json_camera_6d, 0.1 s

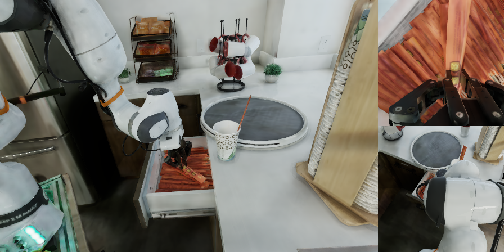R -26 161 804, 20 79 59, 69 -53 48, 20. Camera 459, -7 -86 -50
{"arm": {"position": [-0.026, 0.161, 0.804], "rotation": [-0.692, -0.311, 0.652, 0.694, -0.535, 0.481], "gripper": 0.020}}

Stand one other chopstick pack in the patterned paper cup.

{"arm": {"position": [-0.026, 0.161, 0.804], "rotation": [-0.692, -0.310, 0.652, 0.694, -0.535, 0.482], "gripper": 0.000}}
